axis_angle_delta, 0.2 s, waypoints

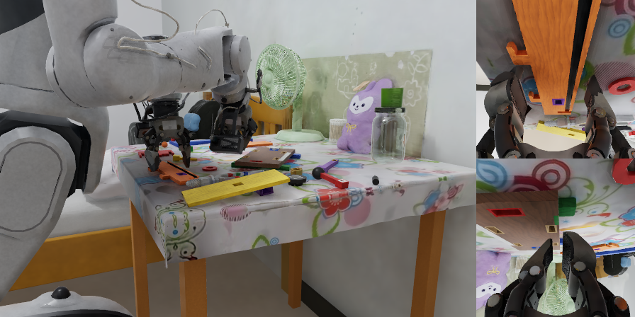R 364 9 50, 35 37 -86, -71 70 1, 10. L 190 20 15, 1 -17 -99, 100 9 -1, 68. Camera -22 -813 207, 41 89 -20, 91 -42 0

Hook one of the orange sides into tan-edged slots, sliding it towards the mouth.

right position: 0.0 0.0 0.0; gripper: 1.0
left position: 0.1 -0.1 -0.4; rotation: 0.75 -0.37 -0.55 0.1; gripper: 2.8
